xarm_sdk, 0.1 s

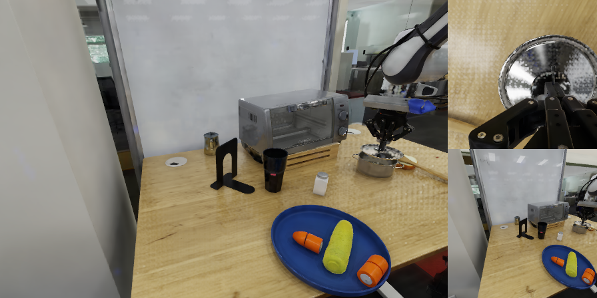R 421 -299 110, 0 1 -100, 100 -4 0, 3. Camera 291 528 422, 68 -61 -41, -68 -73 -4
arm.set_servo_cartesian([421.0, -298.6, 109.8, 179.8, -0.4, 88.0])
arm.set_gripper_position(28)

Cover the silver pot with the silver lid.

arm.set_servo_cartesian([432.1, -318.8, 106.1, 180.2, 0.0, 89.9])
arm.set_gripper_position(0)
